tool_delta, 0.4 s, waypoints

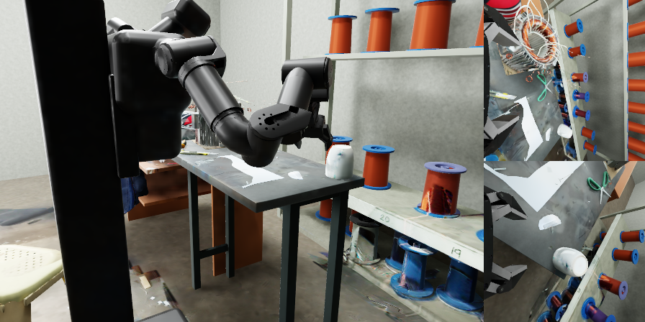R 231 247 1092, 23 78 58, 93 -1 -36, 80. L -266 8 1600, 82 55 14, 17 0 -99, 107. Camera 388, 0 26 97, 100 0 0

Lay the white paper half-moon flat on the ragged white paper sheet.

R513449595514451474491
